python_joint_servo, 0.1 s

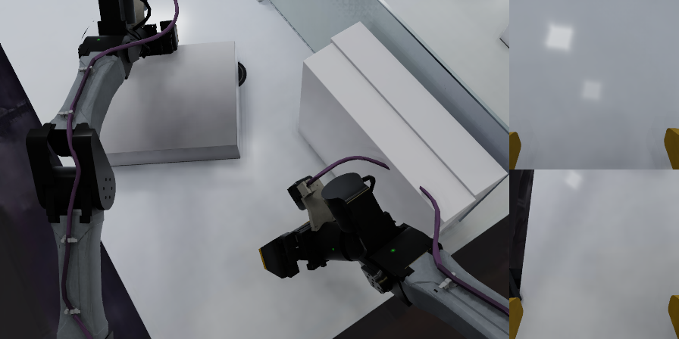R joints 44 96 56 -10 -27 20, 246 32 111, 10 73 -68, 59 -59 -55, 93. L joints 6 152 133 -26 -3 -3, 668 387 56, 69 12 -71, 17 -99 0, 93. Camera 57 0 901, 36 12 -93, 14 -99 -8
right.servo_j([0.762, 1.669, 0.969, -0.168, -0.477, 0.345])
right.gripper.move(0.093)
left.servo_j([0.103, 2.656, 2.318, -0.449, -0.048, -0.052])
left.gripper.move(0.093)

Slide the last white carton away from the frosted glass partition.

right.servo_j([0.761, 1.668, 0.971, -0.165, -0.480, 0.342])
left.servo_j([0.096, 2.678, 2.269, -0.437, -0.043, -0.041])
